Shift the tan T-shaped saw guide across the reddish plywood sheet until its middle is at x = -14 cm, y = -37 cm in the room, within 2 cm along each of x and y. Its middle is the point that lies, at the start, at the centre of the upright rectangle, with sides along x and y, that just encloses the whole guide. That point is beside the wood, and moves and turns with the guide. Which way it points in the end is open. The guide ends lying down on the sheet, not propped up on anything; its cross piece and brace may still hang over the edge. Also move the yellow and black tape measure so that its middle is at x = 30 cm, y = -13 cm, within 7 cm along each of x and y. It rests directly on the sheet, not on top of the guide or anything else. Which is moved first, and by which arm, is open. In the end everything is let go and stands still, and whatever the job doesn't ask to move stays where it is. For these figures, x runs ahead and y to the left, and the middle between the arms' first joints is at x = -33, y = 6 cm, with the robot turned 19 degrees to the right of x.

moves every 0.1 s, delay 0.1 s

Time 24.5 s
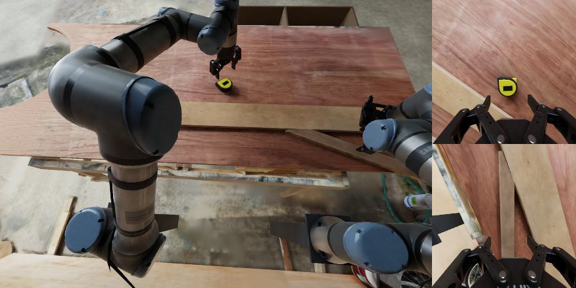C568 R634670319500600500540500592087 L507669401500600500581500558088

hold
hold
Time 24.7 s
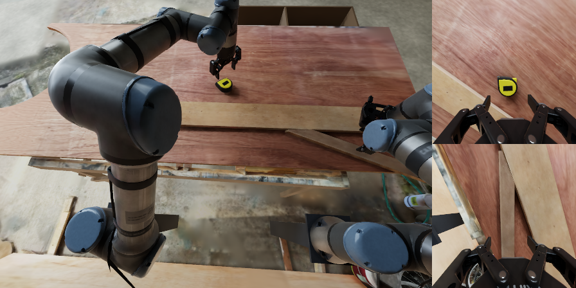C568 R634670319500600500540500592087 L507669401500600500581500558088

hold
hold
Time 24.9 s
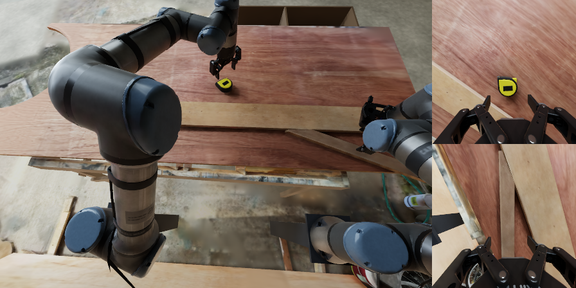C568 R634670319500600500540500592087 L507669401500600500581500558088

hold
hold
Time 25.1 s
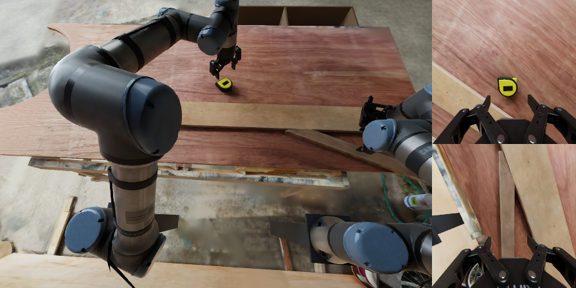C568 R634670319500600500540500592087 L507669401500600500581500558088

hold
hold
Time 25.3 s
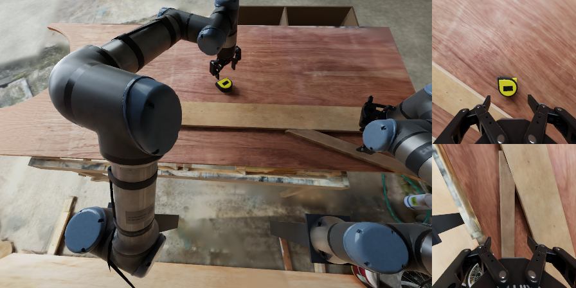C568 R634670318500600500540500592087 L507669401500600499581500558088

hold
hold
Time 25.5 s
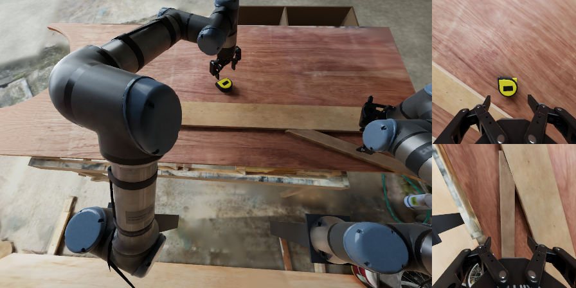C568 R634670318500600500540500592087 L507669401500600499581500558088

done
